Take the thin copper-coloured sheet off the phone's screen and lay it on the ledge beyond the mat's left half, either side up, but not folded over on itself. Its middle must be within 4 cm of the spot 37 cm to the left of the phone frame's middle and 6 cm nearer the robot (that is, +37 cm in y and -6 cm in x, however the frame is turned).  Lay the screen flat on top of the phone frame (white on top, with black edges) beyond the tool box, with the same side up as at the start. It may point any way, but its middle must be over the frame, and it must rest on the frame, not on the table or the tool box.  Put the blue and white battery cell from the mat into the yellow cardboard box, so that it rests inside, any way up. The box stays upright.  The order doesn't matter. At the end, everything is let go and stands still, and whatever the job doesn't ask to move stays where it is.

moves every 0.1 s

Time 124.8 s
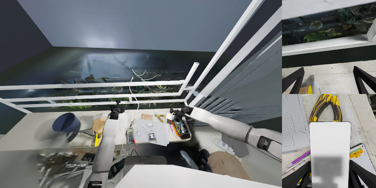C551 R587708337470595510535502594068e649601251 L441687361493562578599515497089e447653210 E500551

R507495525501481499500
R508495523501481499500
R508495522500481500500
R506496520500481500500
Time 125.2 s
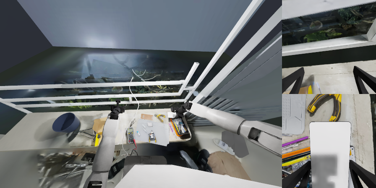C551 R593709344470595501508502600068e646599259 L441687361493562578599515497089e447653210 E500551

R505496518500481499500
R504497518500482499500
R505498519500482500500
R505501519500486500500
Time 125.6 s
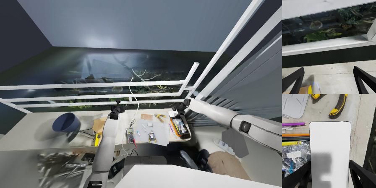C551 R597709350472596493483502598068e641599266 L441687361493562578599515497089e447653210 E500551

R504503516500492500500
R501503512500494501500e488507508
R500503508500495501500
R499503507500497501500
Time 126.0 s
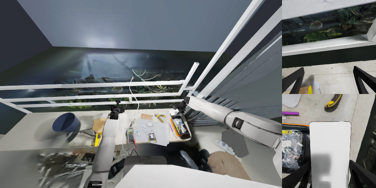C551 R600710356472596492475501597068e636601270 L441687361493562578599515497089e447653210 E500551

R499504504500497500500
R499503504499496500500
R499502504499496501500
R499501506500496501500
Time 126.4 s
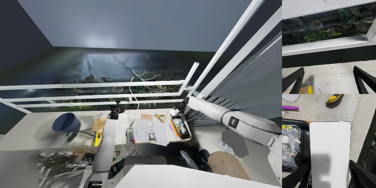C551 R602713356473596489471502596068e634602272 L441687361493562578599515497089e447653210 E500551

R498499505
R496498503
R495498501
R495498501
R496498501
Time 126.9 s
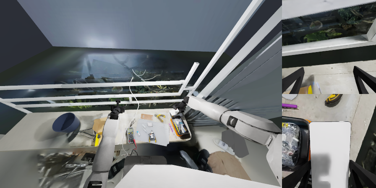C551 R602713357473596489470502595068e633603273 L441687361493562578599515497089e447653210 E500551

R496498500
R498499500
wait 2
R498502501
R496505501
R494507501
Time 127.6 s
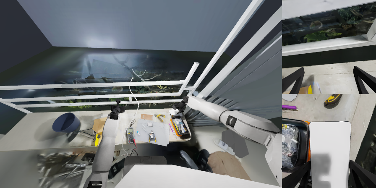C551 R601713358473596489469502595068e632603273 L441687361493562578599515497089e447653210 E500551

R494508500
R496508499
R496508500
R497508499
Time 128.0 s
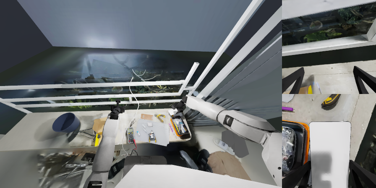C551 R599715359473596489469502595068e630604275 L441687361493562578599515497089e447653210 E500551

R498509498
R499510498
R500511498
R500511498
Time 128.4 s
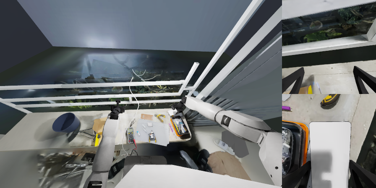C551 R599717359473596489469502595068e628605275 L441687361493562578599515497089e447653210 E500551

R499511498
R499511499
R499509498
R499509498
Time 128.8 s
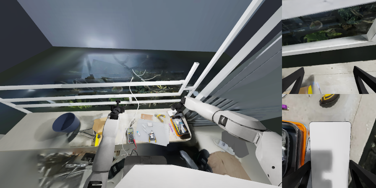C551 R598720359473596489469502595068e626607276 L441687361493562578599515497089e447653210 E500551

R500510498
R500511498
R500511498
R499511498
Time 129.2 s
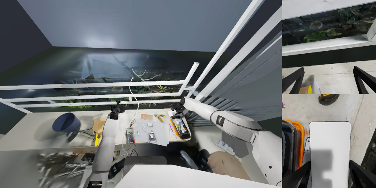C551 R599723359473596489469502595068e623608276 L441687361493562578599515497089e447653210 E500551

R499511498
R499509498
R500508498
R500507498
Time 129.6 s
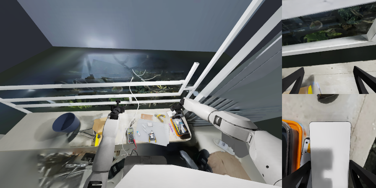C551 R598725359473596489469502595068e621610277 L441687361493562578599515497089e447653210 E500551

R500507498
R500507498
R500507498
R500506498
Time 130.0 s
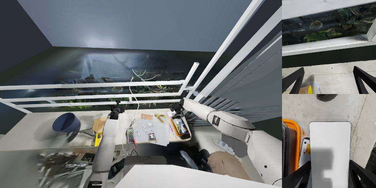C551 R599727359473596489469502595068e620611277 L441687361493562578599515497089e447653210 E500551

R499506498
R500506498
R500505498
R500504498
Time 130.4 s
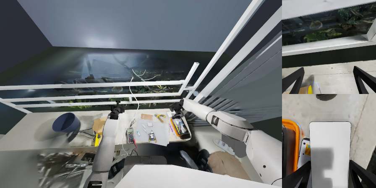C551 R598728359473596489469502595068e619611277 L441687361493562578599515497089e447653210 E500551

R500503498
R500503498
R501503498
R500503498
R500503498
R500500500
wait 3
R500500500500500500514
R500500500500500500511
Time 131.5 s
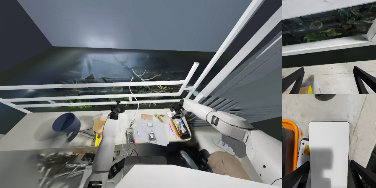C551 R598728359472596490469501595075e619611277 L441687361493562578599515497089e447653210 E500551

R500500499499500500506
R501501498
hold
hold
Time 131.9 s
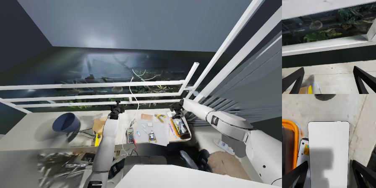C551 R598728359472595489469502595078e619611277 L441687361493562578599515497089e446653209 E500551

R499494500 L502503490498508501500
R500488500 L504505480496516503500
R499475500 L497506476495517504494
R503464502 L494506478496514504494
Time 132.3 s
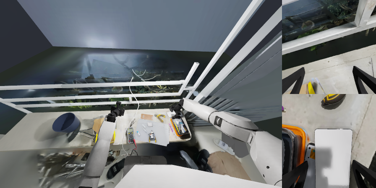C551 R596724356473595487467504594078e624609276 L442689354506566575596517478085e434651205 E500551

R506459504 L497503483497512504500
R503460499502504500500 L502502483497513503500
R498464489502507500500 L502503482496514503500
R496469483502507500500 L499504482497513503500
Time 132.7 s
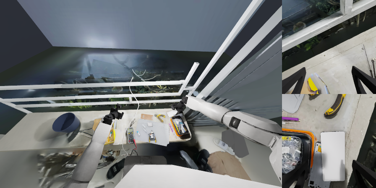C551 R595709354472596490473502596078e636601270 L444690347517570569590518460083e421646201 E500551

R497475477501508500506 L497504483497512503493
R495478473501510501506 L500504482497513503493
R493480472501510501500 L502504483497513503500
R498488484501505500500 L499504480496515504500
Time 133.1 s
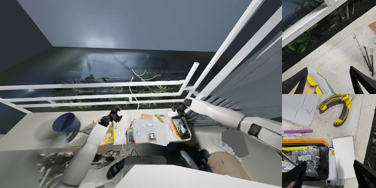C551 R593702344471596494485502599083e646596261 L445691340527574562580518443076e409641200 E500551

R502495496e505501492 L500504477495518504500
R501497504e500504497 L499505474495519504494
R498499502 L497505475496519505494
L499505475495519505493
